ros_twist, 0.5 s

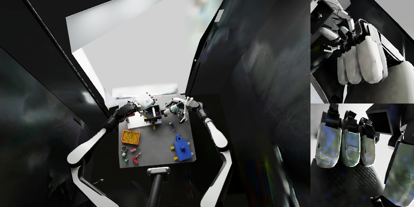R 548 -53 72, 3 99 14, -72 -8 69, 32, tips 47 96 70, 52 41 77, 23 78 2, 36 76 -13, 48 75 -28. L 535 47 156, -17 -54 -83, 74 -62 26, 50, tips 29 -113 67, 35 -42 73, 9 -85 -1, 27 -83 -16, 40 -82 -29. Camera 74 8 1189, 43 0 -90, -4 -100 -2

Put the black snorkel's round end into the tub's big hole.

right_twist: {linear: {x: 0.000, y: 0.004, z: 0.001}, angular: {x: 0.01, y: 0.01, z: 0.01}}
right_gripper: {position: 0.024}
right_thumb: {thumb_x: 0.000, thumb_y: 0.000, thumb_z: 0.000}
right_index: {index_x: 0.000, index_y: 0.000, index_z: 0.000}
right_middle: {middle_x: 0.000, middle_y: 0.000, middle_z: 0.000}
right_ring: {ring_x: 0.000, ring_y: 0.000, ring_z: 0.000}
right_little: {little_x: 0.000, little_y: 0.000, little_z: 0.000}
left_twist: {linear: {x: 0.000, y: 0.000, z: 0.000}, angular: {x: 0.00, y: 0.00, z: 0.00}}
left_gripper: {position: 0.055}
left_thumb: {thumb_x: 0.000, thumb_y: 0.000, thumb_z: 0.000}
left_index: {index_x: 0.000, index_y: 0.000, index_z: 0.000}
left_middle: {middle_x: 0.000, middle_y: 0.000, middle_z: 0.000}
left_ring: {ring_x: 0.000, ring_y: 0.000, ring_z: 0.000}
left_little: {little_x: 0.000, little_y: 0.000, little_z: 0.000}
